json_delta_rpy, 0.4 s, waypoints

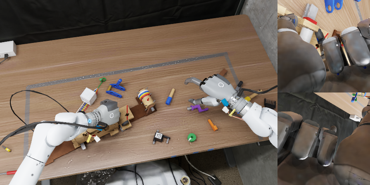R 480 -210 227, 42 45 -78, -86 -8 -51, 57, tips -69 -129 234, -66 -198 235, -30 -145 134, -9 -147 131, 10 -154 122. L 517 129 77, 65 15 -75, 26 -96 4, 36, tips -63 145 224, -63 194 226, -30 153 127, -9 155 123, 10 161 115. Camera 47 80 1131, 46 -9 -88, -19 -98 0

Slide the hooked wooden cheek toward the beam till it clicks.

{"right": {"position": {"x": 0.1, "y": -0.1, "z": 0.2}, "rotation": {"roll": 0.0, "pitch": -0.1, "yaw": -0.3}, "grip": 0.63, "thumb": {"thumb_x": 0.4, "thumb_y": -0.9, "thumb_z": 0.0}, "index": {"index_x": 0.1, "index_y": 0.2, "index_z": 0.0}}, "left": {"position": {"x": -1.6, "y": -2.5, "z": 3.4}, "rotation": {"roll": -0.6, "pitch": 0.4, "yaw": -0.1}, "grip": 0.60, "thumb": {"thumb_x": -3.8, "thumb_y": -8.2, "thumb_z": 1.1}, "index": {"index_x": -2.9, "index_y": 7.2, "index_z": 0.6}, "ring": {"ring_x": 0.0, "ring_y": -0.1, "ring_z": 0.1}}}
